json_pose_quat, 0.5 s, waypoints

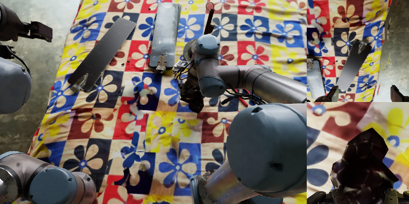R 418 -149 56, 0 0 -100, -38 92 0, 58. L 371 359 426, 50 -2 -87, 3 100 -1, 88. Camera -49 33 873, 45 -2 -89, 1 -100 2
{"right": {"position": [0.418, -0.149, 0.056], "rotation": [0.001, 0.194, -0.981, 0.000], "gripper": 0.058}, "left": {"position": [0.371, 0.359, 0.426], "rotation": [0.257, 0.014, 0.966, -0.008], "gripper": 0.088}}

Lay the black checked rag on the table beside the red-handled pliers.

{"right": {"position": [0.386, -0.239, 0.078], "rotation": [-0.001, 0.000, -1.000, 0.000], "gripper": 0.018}}
